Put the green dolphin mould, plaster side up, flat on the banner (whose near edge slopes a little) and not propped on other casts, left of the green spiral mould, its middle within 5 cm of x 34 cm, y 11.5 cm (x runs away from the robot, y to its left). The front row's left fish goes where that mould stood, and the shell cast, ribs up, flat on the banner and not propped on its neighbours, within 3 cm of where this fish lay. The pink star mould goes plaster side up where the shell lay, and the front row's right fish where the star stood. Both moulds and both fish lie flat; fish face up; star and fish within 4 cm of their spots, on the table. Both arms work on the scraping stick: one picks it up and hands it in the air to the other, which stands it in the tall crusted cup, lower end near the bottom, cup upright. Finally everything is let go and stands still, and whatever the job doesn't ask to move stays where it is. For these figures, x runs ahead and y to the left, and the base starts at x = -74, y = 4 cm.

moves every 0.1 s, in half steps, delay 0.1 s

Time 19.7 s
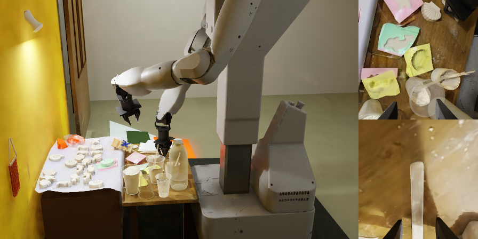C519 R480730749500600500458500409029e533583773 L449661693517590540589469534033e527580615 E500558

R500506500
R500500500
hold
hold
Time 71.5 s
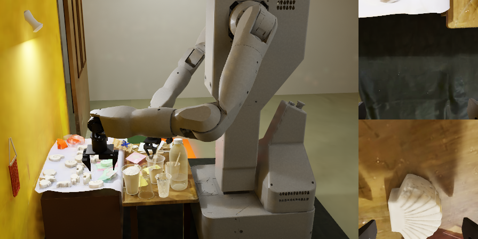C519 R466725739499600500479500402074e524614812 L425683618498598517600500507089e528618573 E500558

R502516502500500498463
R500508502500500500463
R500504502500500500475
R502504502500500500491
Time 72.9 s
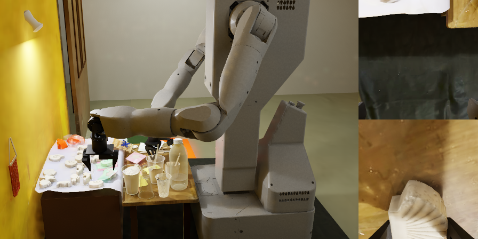C519 R468726737500600499480499402047e524615812 L425683618498598517600500507089e528618573 E500558

R477444493502506500490
R452432480502510500490
R413442451500516502490
R388454430500520504490
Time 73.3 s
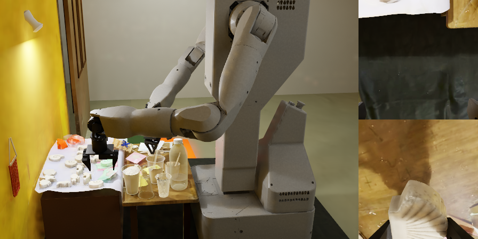C519 R465716737502600501476501403047e523613812 L425683618498598517600500507089e528618573 E500558

R382466413498520504490
R388468408498520502490
R388470412498520500490
R383470415498520502490
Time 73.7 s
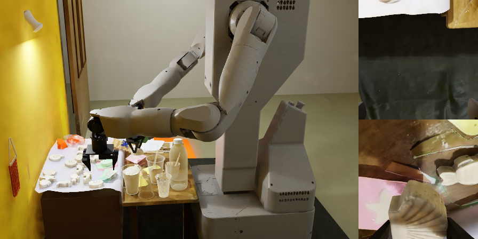C519 R444710723501600501462501407046e512618799 L425683618498598517600500507089e528618573 E500558

R384472413498522502490
R386476414500522502490
R390484412500522500490
R429486437498512500490
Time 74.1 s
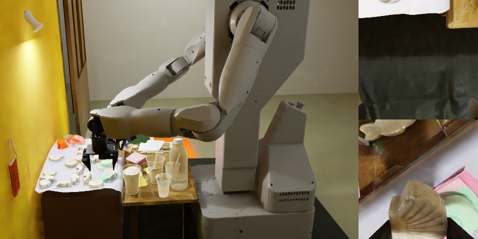C519 R423707709500600501449501414046e500622780 L425683618498598517600500507089e528618573 E500558

R431486439498512502490
R450490462498510500490
R434496460500514500490
R453492458500508500490
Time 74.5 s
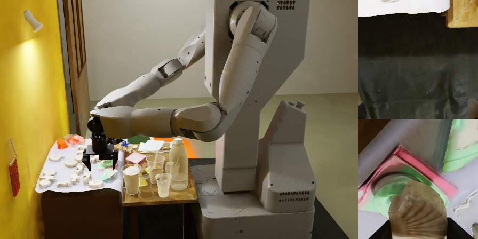C519 R411706700501600501442501419046e492621765 L426683618498598517600500507089e528618573 E500558

R434486444500512502490
R449486453498510502490
R449502457498510500490
R453516458498508500490
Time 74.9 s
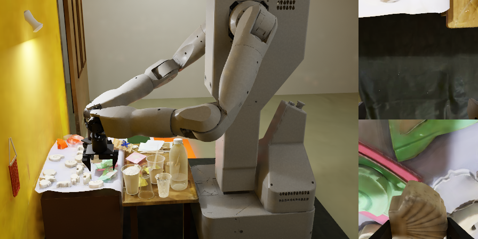C519 R401705692500600500436500423046e486619752 L425683618498598517600500507089e528618573 E500558

R468530480500506500490
R488526480
R497516488
R498506498
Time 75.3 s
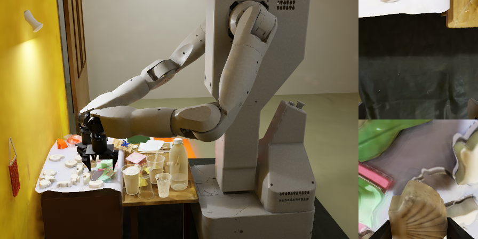C519 R396710688500600499434499425046e483617741 L425683618498598517600500507089e528618573 E500558

hold
hold
hold
hold
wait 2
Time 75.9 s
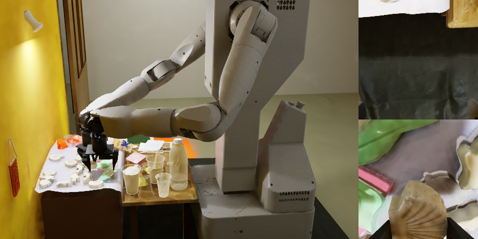C519 R397711688500600500434500425046e483617740 L425683618498598517600500507089e528618573 E500558

hold
hold
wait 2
R500516500
R500528498
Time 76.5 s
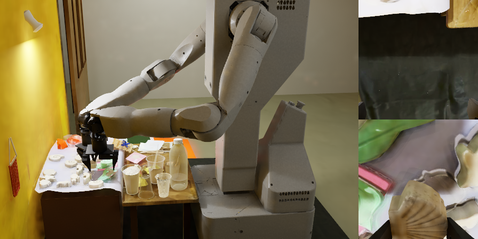C519 R396711688500600500434500425046e483617740 L425683618498598517600500507089e528618573 E500558

R500534496
R503534492
R501526490
R499520494
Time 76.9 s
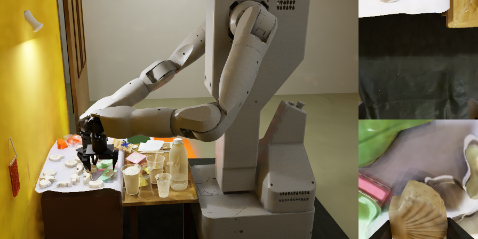C519 R396716688500600500433500425046e483617736 L425683618498598517600500507089e528618573 E500558

R499512496500500500514
R499504494500500500511
R500504496500500500508
R500504498
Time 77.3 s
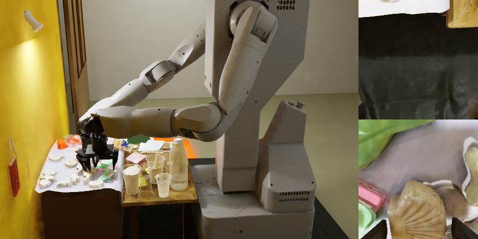C519 R396718688501600500433500426056e483616733 L425683618498598517600500507089e528618573 E500558

R502504498
R500504498
R500504498
R502504498
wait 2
R500504502
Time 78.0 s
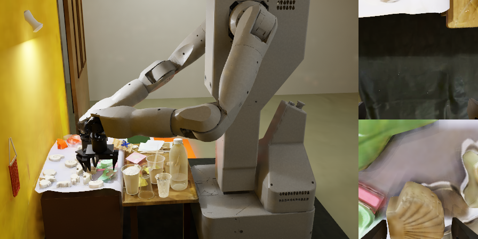C519 R396718687500600500433500425056e483616733 L425683618498598517600500507089e528618573 E500558

R500504502
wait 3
R500472500
R500442500
R516440520498514500517
R515468538498518500517
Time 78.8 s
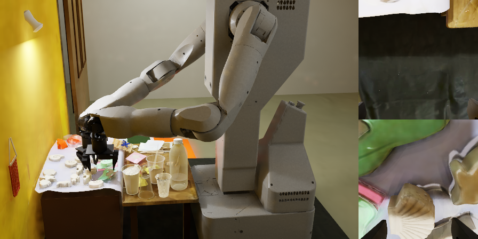C519 R397710684501600499433500425059e484617738 L425683618498598517600500507089e528618573 E500558

R537484561498526498511
R571504575499540496500
R563508558497532496500
R568518573497536496500
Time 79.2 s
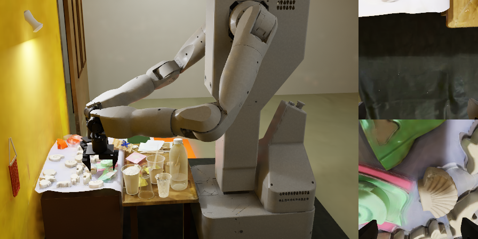C519 R404704693500600496419498441073e489622755 L426683618498598517600500507089e528618573 E500558

R550514555497530496500
R560504554494536497517
R548512550499528496517
R561510558495534495510
